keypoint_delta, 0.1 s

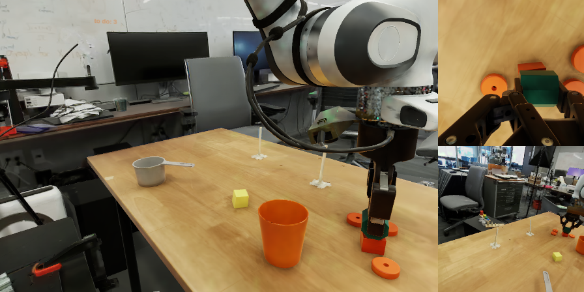R 238 262 391, 0 100 0, 45 0 89, 38. Camera 313, -2 30 95, 100 5 0

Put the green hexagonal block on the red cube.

R500500500489501478511501523
